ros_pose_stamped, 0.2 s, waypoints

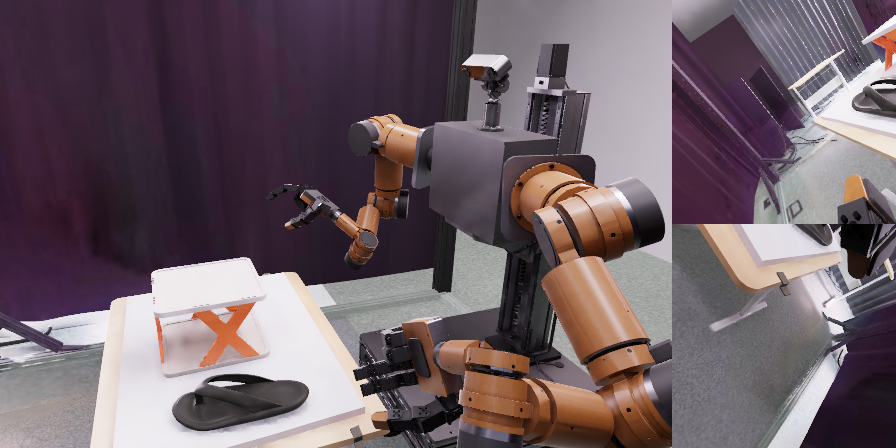R 500 -509 150, 76 -3 -65, -17 96 -24, 115, tips -94 -59 160, -151 -178 143, -128 -201 141, -37 -90 42, -19 -109 35. L 572 471 134, 92 2 -39, 3 -100 4, 115, tips -95 59 160, -151 180 143, -127 202 141, -37 91 43, -18 109 36. Base. Camera 859 1121 729, -30 -89 -34, -95 32 0
right_pose: {position: {x: 0.5001, y: -0.5086, z: 0.1499}, orientation: {x: -0.127, y: 0.900, z: -0.075, w: 0.411}}
right_gripper: {position: 0.1149}
right_thumb: {thumb_x: -0.0943, thumb_y: -0.0588, thumb_z: 0.1603}
right_index: {index_x: -0.1514, index_y: -0.1785, index_z: 0.1432}
right_middle: {middle_x: -0.1280, middle_y: -0.2012, middle_z: 0.1410}
right_ring: {ring_x: -0.0374, ring_y: -0.0904, ring_z: 0.0424}
right_little: {little_x: -0.0191, little_y: -0.1091, little_z: 0.0345}
left_pose: {position: {x: 0.5718, y: 0.4708, z: 0.1344}, orientation: {x: 0.832, y: 0.026, z: 0.554, w: 0.008}}
left_gripper: {position: 0.1151}
left_thumb: {thumb_x: -0.0945, thumb_y: 0.0593, thumb_z: 0.1601}
left_index: {index_x: -0.1511, index_y: 0.1796, index_z: 0.1434}
left_middle: {middle_x: -0.1272, middle_y: 0.2016, middle_z: 0.1407}
left_ring: {ring_x: -0.0369, ring_y: 0.0905, ring_z: 0.0427}
left_little: {little_x: -0.0179, little_y: 0.1087, little_z: 0.0359}
base: {forward: 0.0000, left: 0.0000, turn_left: 0.000}

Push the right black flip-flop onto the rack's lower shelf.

right_pose: {position: {x: 0.5082, y: -0.5024, z: 0.1562}, orientation: {x: -0.145, y: 0.899, z: -0.084, w: 0.405}}
right_gripper: {position: 0.1142}
right_thumb: {thumb_x: -0.0943, thumb_y: -0.0589, thumb_z: 0.1603}
right_index: {index_x: -0.1510, index_y: -0.1780, index_z: 0.1435}
right_middle: {middle_x: -0.1277, middle_y: -0.2008, middle_z: 0.1412}
right_ring: {ring_x: -0.0377, ring_y: -0.0905, ring_z: 0.0419}
right_little: {little_x: -0.0193, little_y: -0.1092, little_z: 0.0342}
left_pose: {position: {x: 0.5760, y: 0.4647, z: 0.1392}, orientation: {x: 0.832, y: 0.028, z: 0.553, w: 0.009}}
left_gripper: {position: 0.1144}
left_thumb: {thumb_x: -0.0946, thumb_y: 0.0593, thumb_z: 0.1602}
left_index: {index_x: -0.1508, index_y: 0.1793, index_z: 0.1435}
left_middle: {middle_x: -0.1266, middle_y: 0.2010, middle_z: 0.1411}
left_ring: {ring_x: -0.0372, ring_y: 0.0907, ring_z: 0.0421}
left_little: {little_x: -0.0179, little_y: 0.1087, little_z: 0.0358}
base: {forward: -0.0001, left: -0.0001, turn_left: 0.000}
